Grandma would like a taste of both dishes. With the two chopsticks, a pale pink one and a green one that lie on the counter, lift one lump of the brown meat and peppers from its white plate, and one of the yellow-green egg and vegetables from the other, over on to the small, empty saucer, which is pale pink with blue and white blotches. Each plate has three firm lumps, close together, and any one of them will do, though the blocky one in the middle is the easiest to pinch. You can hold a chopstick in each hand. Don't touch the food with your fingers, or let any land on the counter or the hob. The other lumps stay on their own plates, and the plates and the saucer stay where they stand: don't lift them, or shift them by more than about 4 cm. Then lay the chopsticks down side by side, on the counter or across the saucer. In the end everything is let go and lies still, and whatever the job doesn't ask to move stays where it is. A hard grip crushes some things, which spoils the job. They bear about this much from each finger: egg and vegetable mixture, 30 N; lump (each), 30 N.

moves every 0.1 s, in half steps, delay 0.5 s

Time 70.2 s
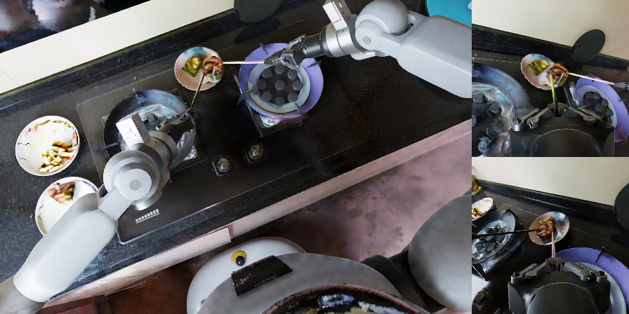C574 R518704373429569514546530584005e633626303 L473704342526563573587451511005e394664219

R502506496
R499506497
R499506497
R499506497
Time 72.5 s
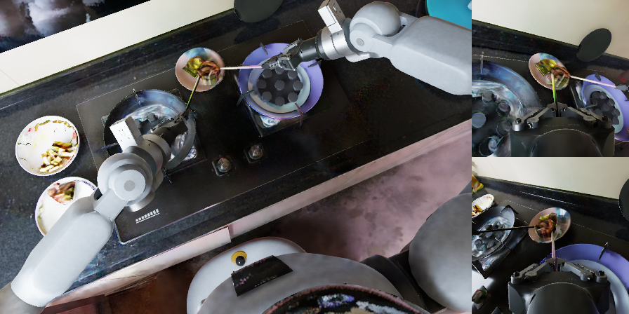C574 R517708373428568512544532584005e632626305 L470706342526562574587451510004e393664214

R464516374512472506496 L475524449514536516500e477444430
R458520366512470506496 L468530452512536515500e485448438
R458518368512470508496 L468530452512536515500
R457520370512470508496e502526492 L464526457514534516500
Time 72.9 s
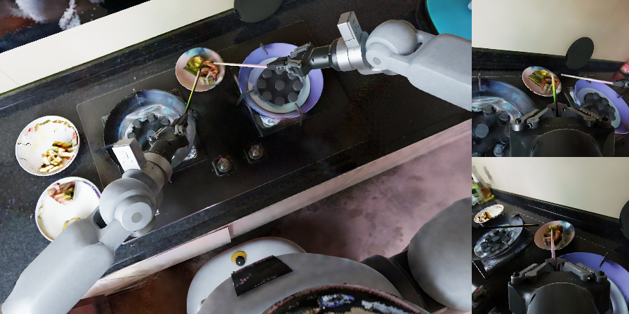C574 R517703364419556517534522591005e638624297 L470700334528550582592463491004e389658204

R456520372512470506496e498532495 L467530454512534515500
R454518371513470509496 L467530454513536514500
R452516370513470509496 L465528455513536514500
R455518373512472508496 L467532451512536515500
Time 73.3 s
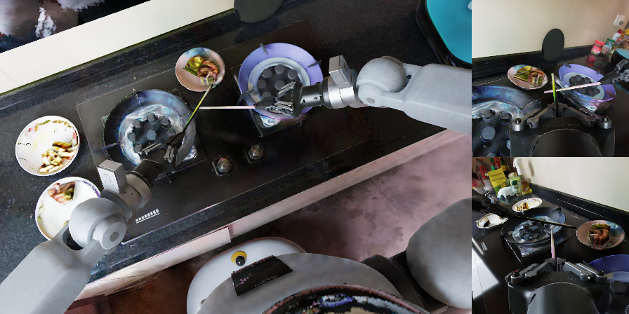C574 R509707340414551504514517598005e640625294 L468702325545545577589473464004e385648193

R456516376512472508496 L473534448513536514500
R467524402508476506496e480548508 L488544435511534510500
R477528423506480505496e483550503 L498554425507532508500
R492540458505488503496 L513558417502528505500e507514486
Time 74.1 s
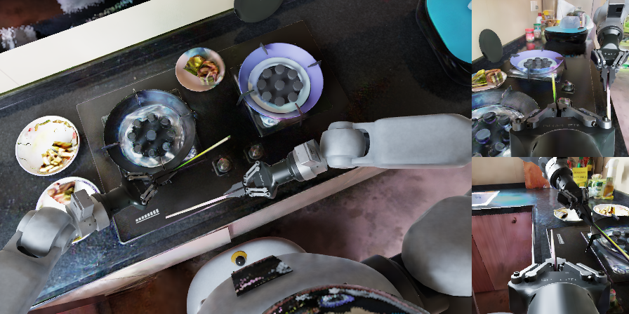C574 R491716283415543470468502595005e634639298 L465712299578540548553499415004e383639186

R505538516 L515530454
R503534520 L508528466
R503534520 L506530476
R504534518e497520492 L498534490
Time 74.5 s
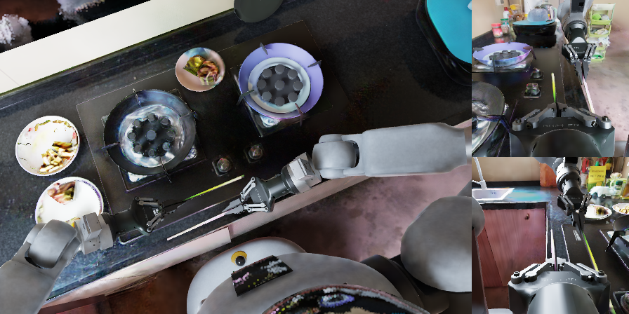C574 R492724278416542465462501592005e631645299 L470722284584541536539500408004e384641183

R504534518e497520492 L496536500
R503528520 L492538503
R502524521 L490538502
R504518522 L491534500
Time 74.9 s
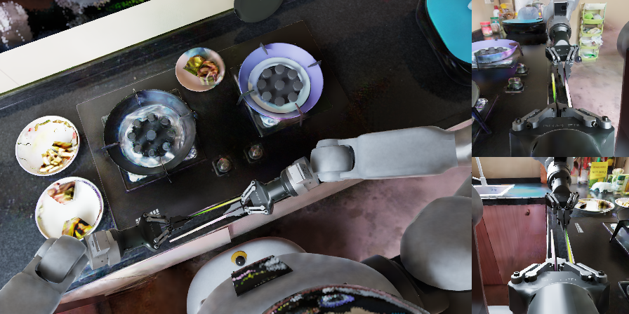C574 R492730278416542465462501592005e629648300 L473726277584541535539500408004e384641182

R505514521 L491530500e508522497
R505510521 L491524500e506516496
R505510521 L491514500
R505508521 L490508502
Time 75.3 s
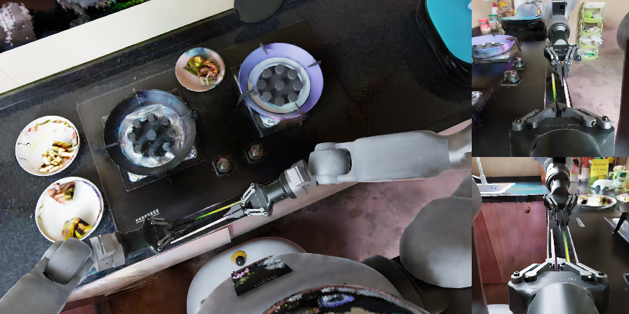C574 R492734277416541464461502592005e628651299 L474732276584541535538500408004e385644183

R505508521 L491508500
R505506516 L491508500
R503504513 L491508500
R501502507 L493506501
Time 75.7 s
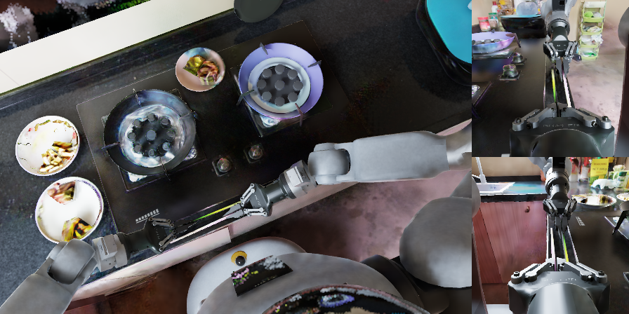C574 R492735277416541464462501592005e628652299 L474735276584540535539500408004e386648183

R500500504 L496504500
L497502501
hold
hold
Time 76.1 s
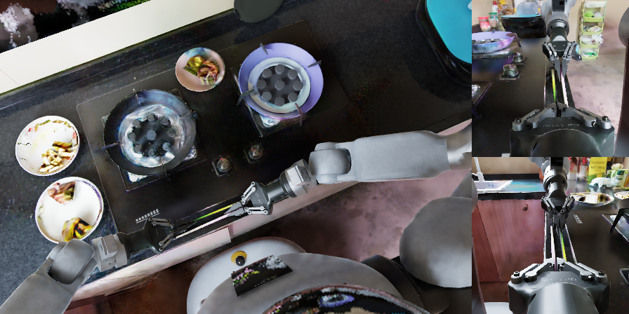C574 R492736279416542466463500593005e628652299 L474736276584541536539500408004e386648183

hold
R500500500500498500514 L500500500500502500514
R500500500500498500510 L500500500500502500510
R498498499500500500508 L501498503500500500507
R497498496 L504498502
R498498495 L503496499
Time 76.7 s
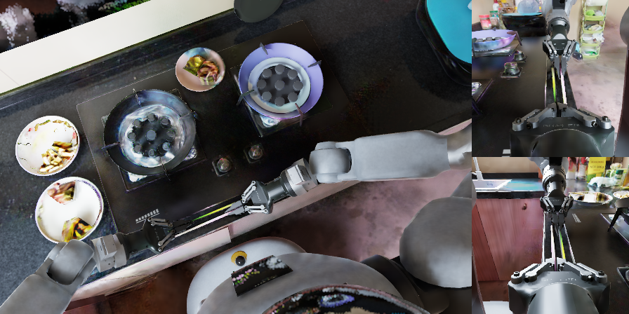C574 R492736280416542466463500593005e628652299 L473736276584541536539500408004e386647183

hold
hold
R499484497 L500484500
R501468498 L500470500
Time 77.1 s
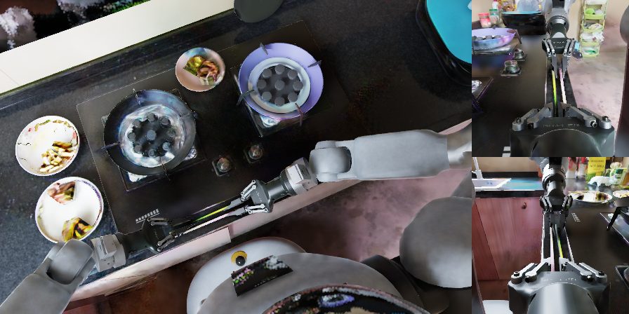C574 R492736280416543466463500593014e628652299 L473737276584542536539500408013e386647183

R504446505 L496448500
R507434508 L492436498
R533430519500500500515 L466430487502502501515
R558430527500500500515 L445432476500502500515
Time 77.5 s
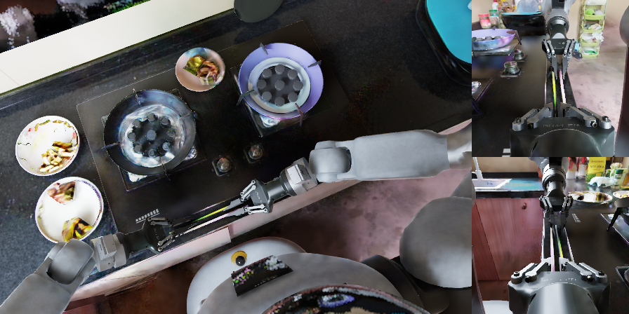C574 R492736279416543466462500593014e629650299 L473736276584542535539500408013e386646182

R578432540502502501540 L422434469500500500540
R584430543502502501535e554422442 L414434465502500501534
R576442541503502499525 L422446469501500503524
R564452533501502498508 L434456475499500502507
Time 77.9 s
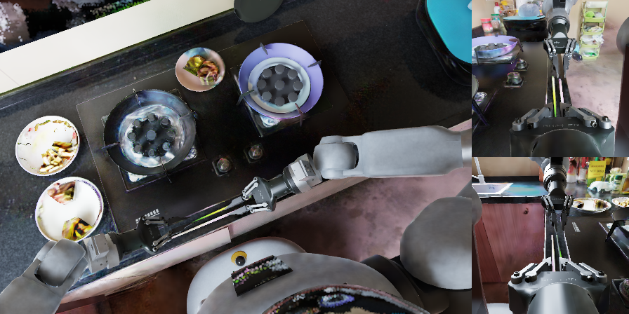C574 R494726280416543465462501592016e632645297 L471726275584542535539499408015e384639180

R544468520 L456470484
R528478519 L467482490
R513488509 L485490494
R504494506 L491498500
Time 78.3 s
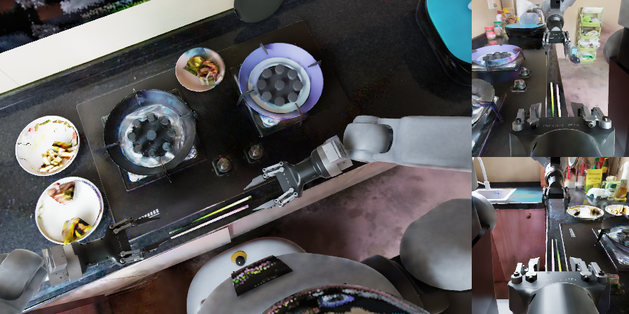C574 R509713287416543465462500592056e642631289 L456712269584541535539499408055e383622175

R499496502
hold
hold
R500498504
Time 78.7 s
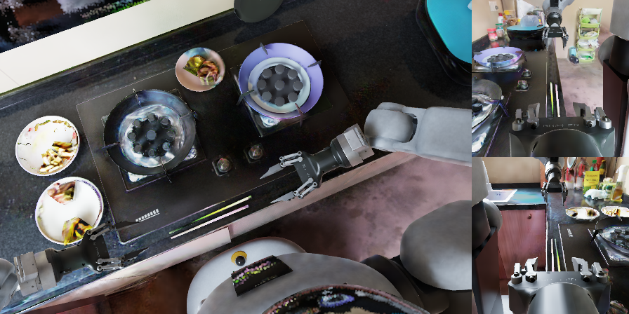C574 R517707290417543466462501593060e646623283 L448707265584541535538499408059e384614172

hold
hold
hold
hold
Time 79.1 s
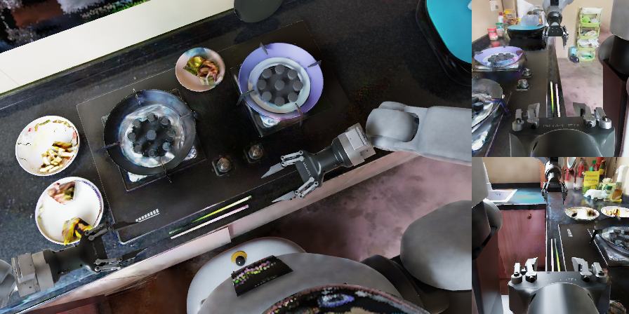C574 R518706290417543466462501593060e646623283 L448707265584542535538499408059e384613172

hold
hold
hold
hold
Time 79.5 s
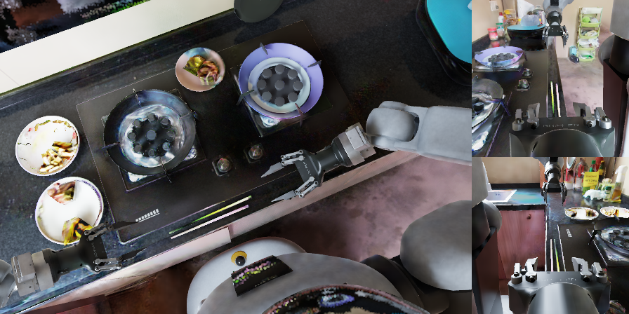C574 R518706290417543466462501593060e646623283 L448707265584542535538499408059e384614172

hold
hold
hold
hold
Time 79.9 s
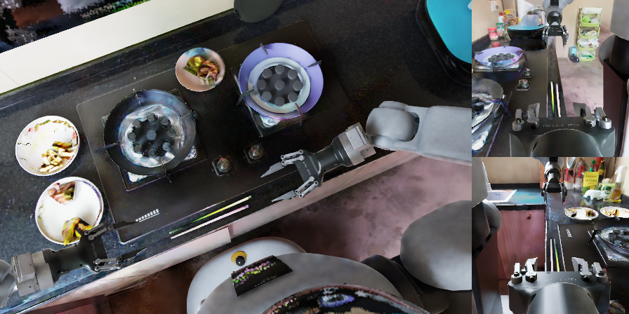C574 R518706290417543466462501593060e646623283 L448707266584542535539499408059e384614172

done
